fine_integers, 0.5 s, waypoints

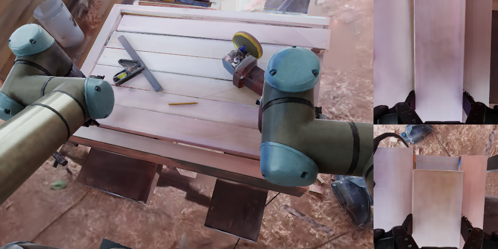R 416 -61 127, 0 -2 -100, -100 -2 0, 70. L 406 437 115, 0 -2 -100, -100 -2 0, 70. Camera 152 -27 768, 38 26 -89, 29 -94 -16
41623,-6140,12705,22373,-21874,244,6950,40646,43678,11502,22343,-21891,269,6963

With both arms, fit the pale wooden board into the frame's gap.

41698,-6245,12342,22337,-21832,386,8760,40617,43687,11132,22317,-21851,251,8746
